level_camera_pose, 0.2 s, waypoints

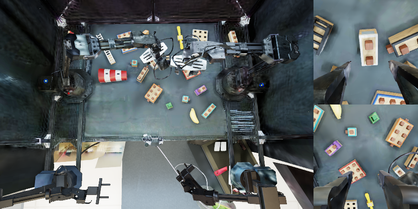R 135 798 304, -2 100 -1, -99 -2 15, 47. L -14 956 443, -1 100 1, -82 0 -57, 53. Camera 1035, 1 98 19, 100 -1 0
R534700326498600499401498515047 L497739361499600501418500443053

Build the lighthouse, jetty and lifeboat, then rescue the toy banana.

R534700326498600499401498515048 L496740361499600500418499443053
